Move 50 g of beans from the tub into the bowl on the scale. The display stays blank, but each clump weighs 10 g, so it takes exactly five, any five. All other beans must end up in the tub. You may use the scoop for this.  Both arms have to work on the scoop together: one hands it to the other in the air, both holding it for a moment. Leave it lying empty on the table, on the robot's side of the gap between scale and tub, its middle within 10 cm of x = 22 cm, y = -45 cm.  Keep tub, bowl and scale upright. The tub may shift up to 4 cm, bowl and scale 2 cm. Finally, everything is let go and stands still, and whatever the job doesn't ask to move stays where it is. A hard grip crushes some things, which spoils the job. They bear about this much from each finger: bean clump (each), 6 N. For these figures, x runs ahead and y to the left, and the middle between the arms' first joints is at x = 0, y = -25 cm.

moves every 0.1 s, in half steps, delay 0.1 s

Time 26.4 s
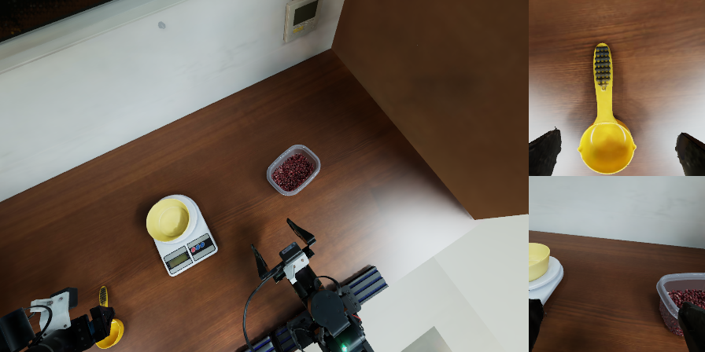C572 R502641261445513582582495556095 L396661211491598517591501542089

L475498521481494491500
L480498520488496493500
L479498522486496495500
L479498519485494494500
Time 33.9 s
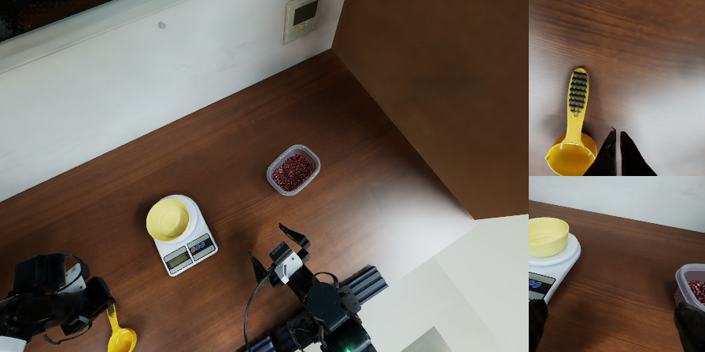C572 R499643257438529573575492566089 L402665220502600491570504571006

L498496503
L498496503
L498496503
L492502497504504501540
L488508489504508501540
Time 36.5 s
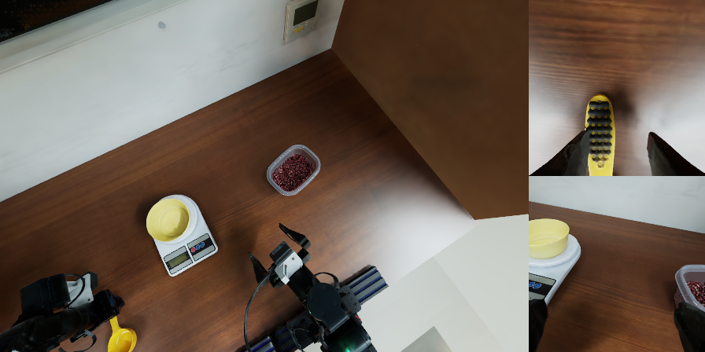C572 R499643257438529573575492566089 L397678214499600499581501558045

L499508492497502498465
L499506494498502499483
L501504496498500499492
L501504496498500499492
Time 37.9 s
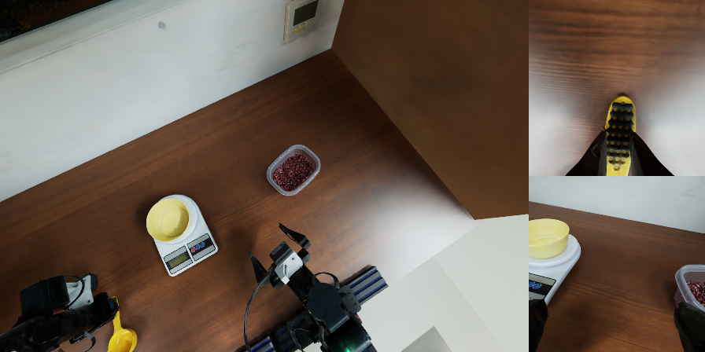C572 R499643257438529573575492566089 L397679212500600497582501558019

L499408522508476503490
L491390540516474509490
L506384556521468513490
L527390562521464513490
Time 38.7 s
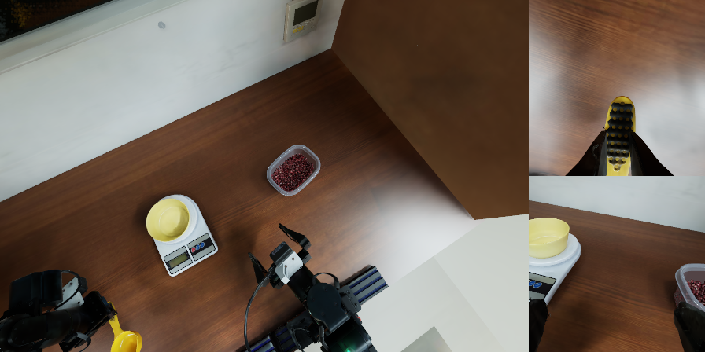C572 R499643256438530573574493566089 L404664214503600491567505574019

R466496465487468481500 L568448560517460507490
R459494461487462478500 L568450562515458506490
R456492458487458478500 L571456559514458505490
R456494455487456478500 L571462559512458504490
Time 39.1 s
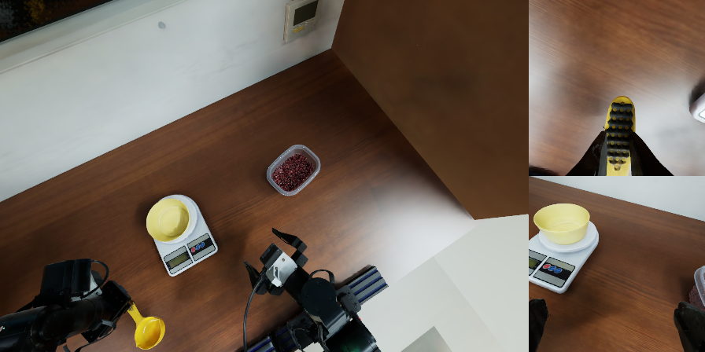C572 R495642252433542561564492576089 L416661220501600493555505583019

R457494454487456478500 L573468556510458503490
R457494454487456478500 L576468555512458501490
R459492455488456479500 L577466554512458501490
R459492455488456479500 L579466555512458501490
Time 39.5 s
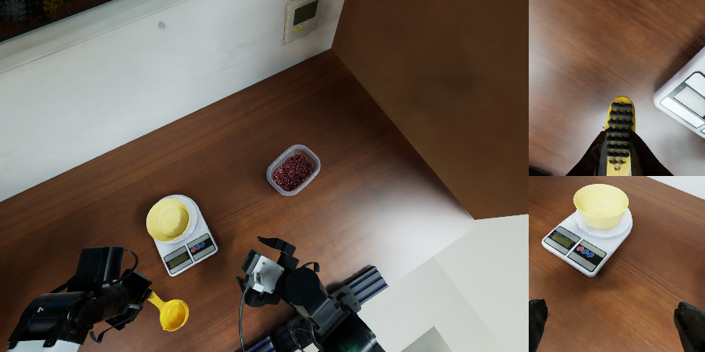C572 R489641245429557542546492588089 L427661226500600494541505591019

R462492457487458481500 L576466553512460501490
R471494469492468487500 L555468543512468501490
R473494473493472490500 L549468538510472500490
R478496472493474490500 L546466536510474500490
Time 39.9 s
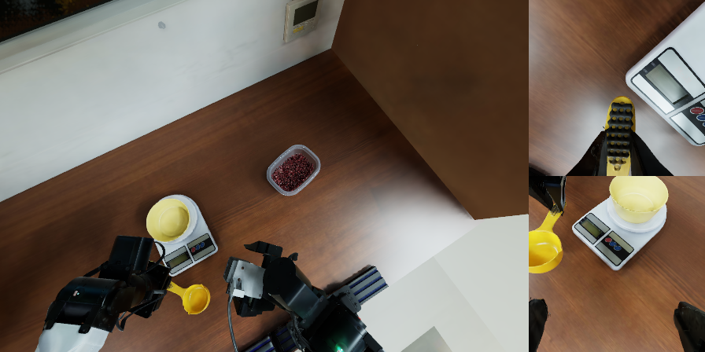C572 R484640240430567525529495595089 L437660231500600494527505596019

R477496473491476491500 L547468537511478498490
R480498476493478492500 L544468532511480498490
R484498481495484496500 L532468528511484498490
R487500483495486496500 L530468527510488497490
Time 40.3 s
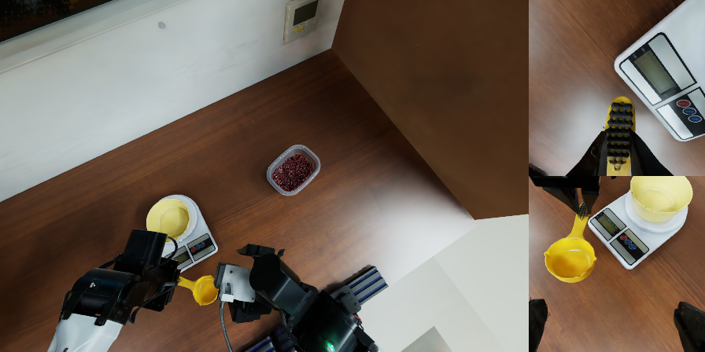C572 R482639237432571516520497598089 L442660233500600495518505598019

R489500485495486496500 L530468527510490497490
R487500483494486495500 L533468526510490497490
R487500483494486495500 L534468525511490498490
R487498483494486495500 L532468524511490498490
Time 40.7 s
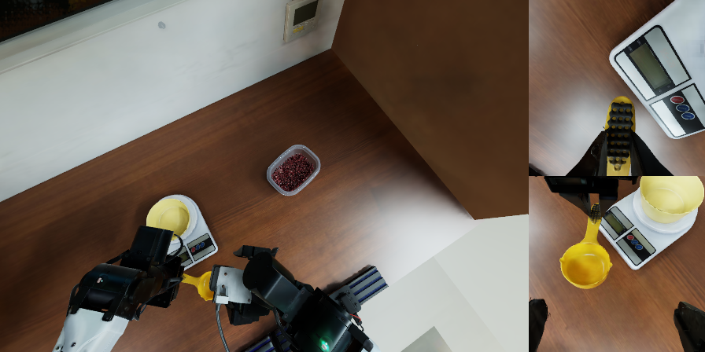C572 R480639235433574512516498599089 L444660235500600495513505599019

R489498485495486496500 L530468524510492497490
R489498487496488499500 L523470522510494497490
R493500490497492500500 L520470520510496497490
R494502491497492500500 L519470519510498497490
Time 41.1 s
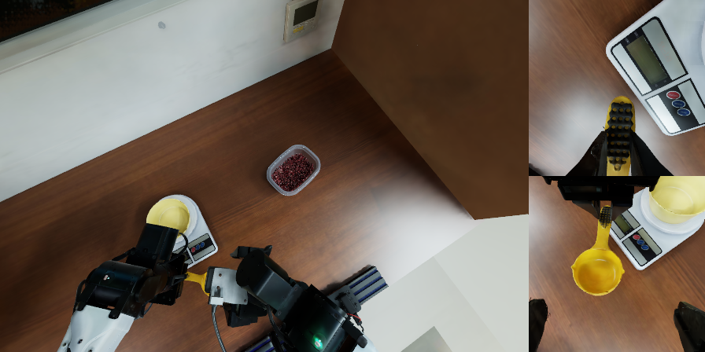C572 R479639235435575508512500599089 L446660236499600495510505599019

R496502492497494500500 L519470519510498497490
R496502492497494500500 L517470517510498497490
R496500492 L518470516510500497490
R498500493 L515474513508500499490
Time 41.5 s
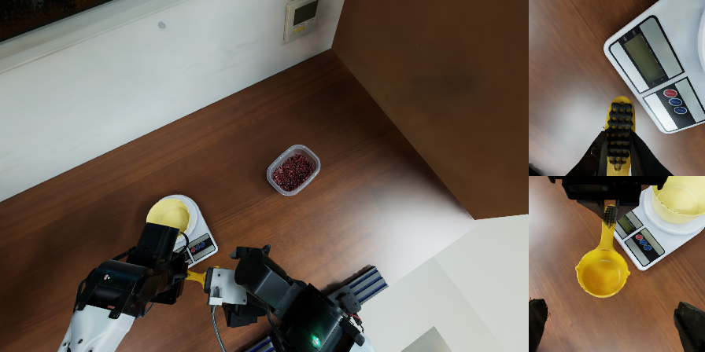C572 R479639234435576507510500599089 L447659237500600496509504599019

L507482508
L502488504
L500492500
L500492500
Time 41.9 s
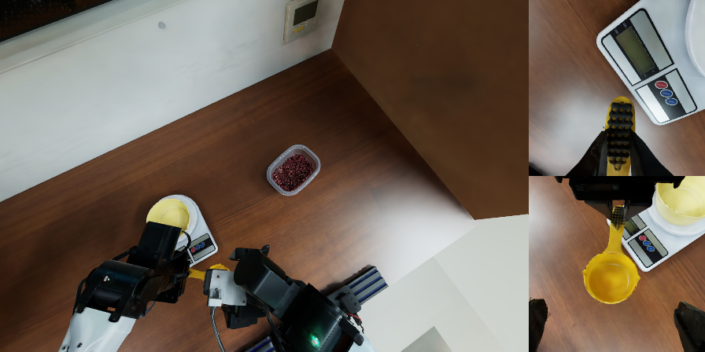C572 R479639233435575505509501600089 L448657238500600498509502600019

L500492500
L500492500
L502492501
L502492501
L502492501
L500494500
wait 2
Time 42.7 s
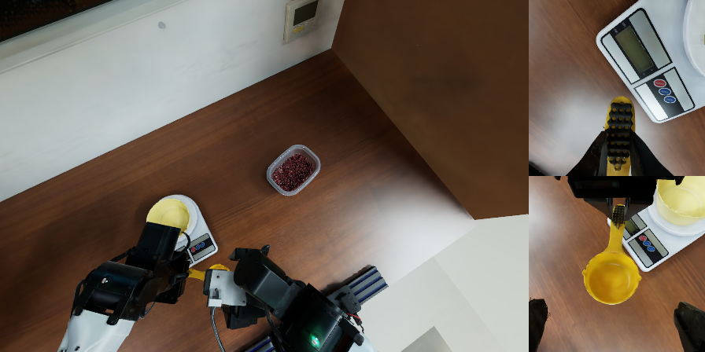C572 R479639233435575505509501600089 L448656238500600499509501600019

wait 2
R496508502500502500500
R492516501500504500500
R480536500502510501500
R477556501500518497500
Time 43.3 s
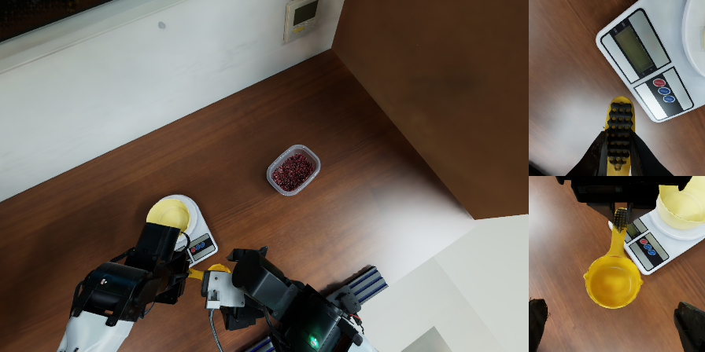C572 R477639233433574505508500600089 L448656238500600499509501600019

R493560500496520492500
R496560509494520491500
R491554513498516493500
R490556510498512493500
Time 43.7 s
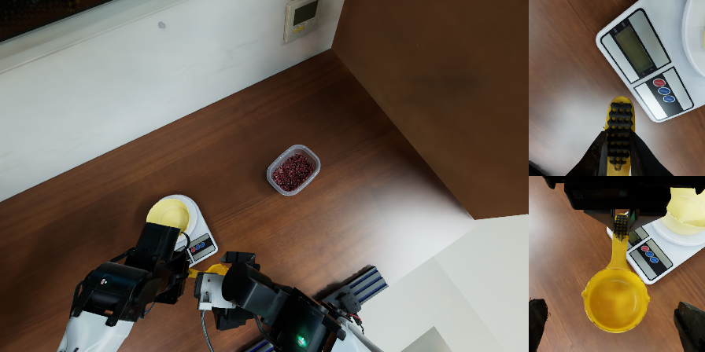C572 R472644232432573509511499599089 L448656238500600499509501600019

R495552506496512492500
R497544508498510493500
R498540506498510493500
R501540506498508493500
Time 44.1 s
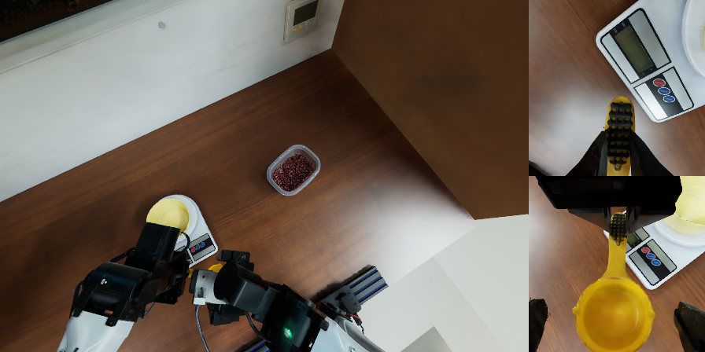C572 R469648233433573509513500599089 L448656238500600499509501600019

R501538506498508493500
R504534505499508494500
R505534504499506494500
R505534506499506494500
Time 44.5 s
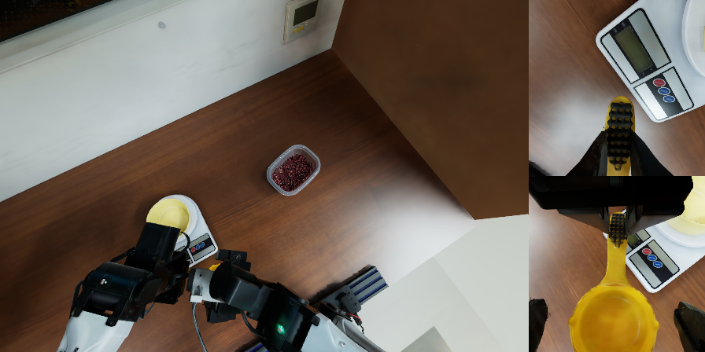C572 R467650233433574510514500599089 L448656238500600499509501600018

R506532505499506494500
R509528504499506494500
R510524503499506494500
R510524503498506496500
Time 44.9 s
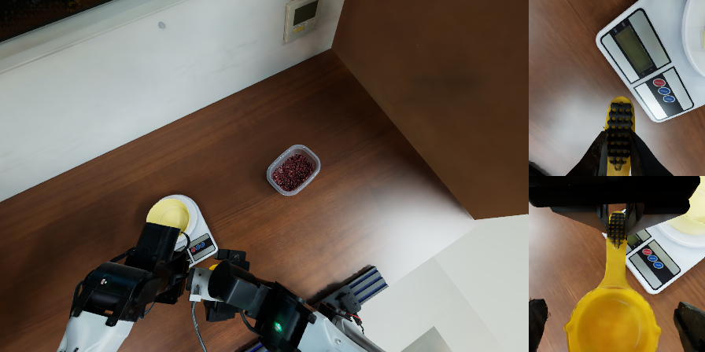C572 R467651233433574510514500599089 L448656238500600499509501600018

R510524503498506496500
R510524503498506496500
R509518504498506496465
R505510504500504497465
R502506504501504498483
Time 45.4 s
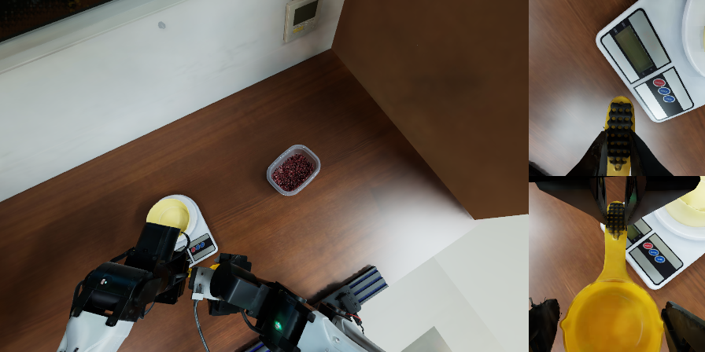C572 R468653233435575510515500599068 L448656238500600499509501600018

R502504501500502500491
R502504501498502499491
R503504500500502497491
R503504500
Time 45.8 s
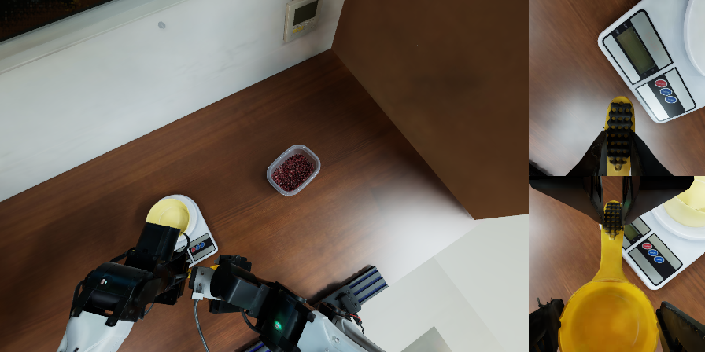C572 R468654234434575510516500599064 L448656238500600498510502600018

R502502501
R503502502
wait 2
L500502500500498500524
L500502500500498500524
L500500500500500500515
R497492498
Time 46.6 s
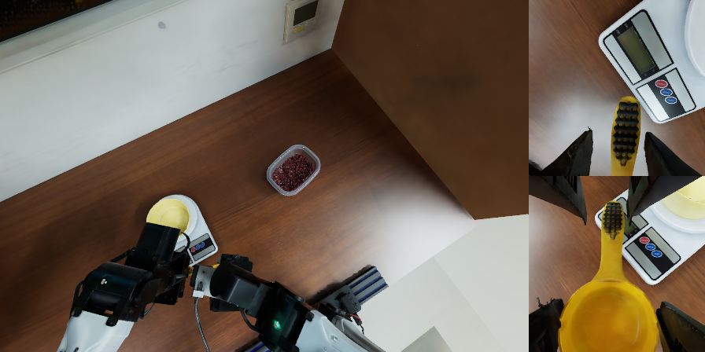C572 R468655234437576512518500598064 L448656238500600498509502600041

R495492496499496504490
R495492496501496506490
R495494496499496504490 L492482501
R496494495499496504490 L486462502
R496494495500496503490 L467440501503506502500
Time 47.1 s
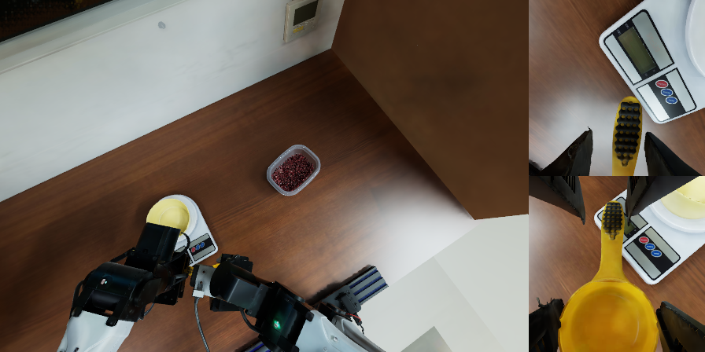C572 R468655234436576512518500598064 L448656237499600497509503600041

R497494498 L456422505510510503500
R498496499 L454426506510512503500
R511500505 L445442494515520506500
R523506512 L435462480516530512500
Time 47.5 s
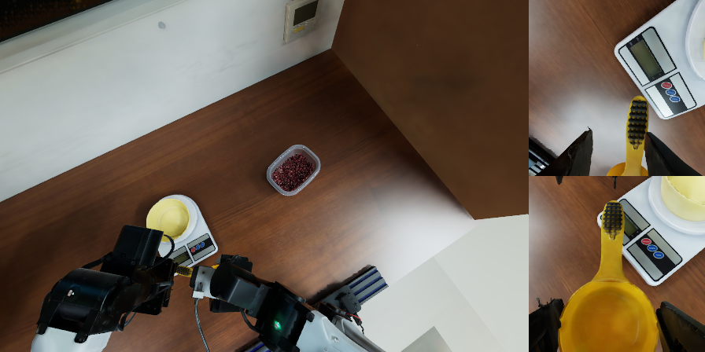C572 R468654234436576511517500599064 L443647234500600496512504599041

R546516521 L422478458511536518500
R562526523 L417488452509540521500
R571528522 L418496450506542522500
R570528519500490500490 L418496450505542524500
